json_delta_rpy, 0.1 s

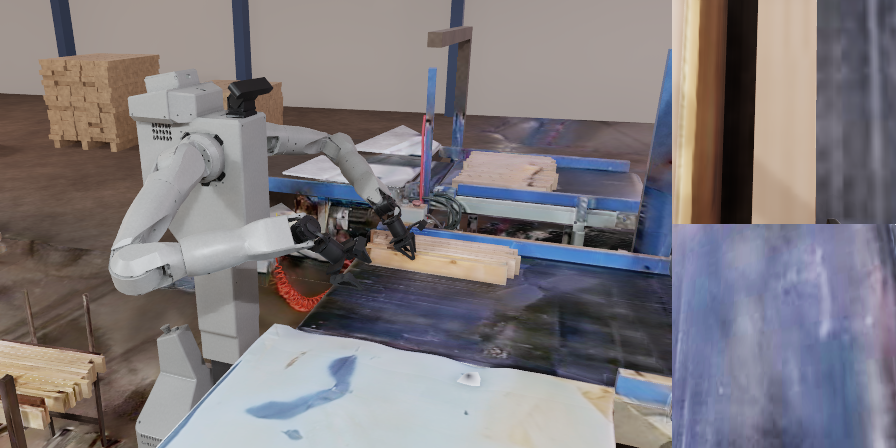R 587 -251 190, 67 37 -65, -1 -86 -51, 89. L 613 260 42, 53 0 -85, -1 -100 -1, 29. Head -10 44. Camera 1026 -1669 877, -32 88 -34, 94 34 0

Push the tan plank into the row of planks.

{"right": {"grip": 1.00}, "left": {"position": {"x": 0.6, "y": 1.0, "z": 4.7}}}
